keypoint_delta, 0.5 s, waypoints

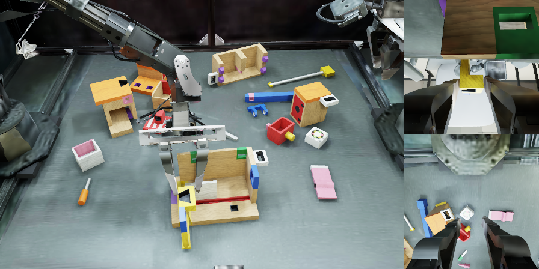R 323 377 557, -1 100 1, -1 1 -100, 29. L -42 495 377, 5 70 -71, 100 0 7, 28. Camera 586, -2 70 72, 100 3 0

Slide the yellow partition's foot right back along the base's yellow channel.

R500500500500500505500500496 L498496520474500498529500502
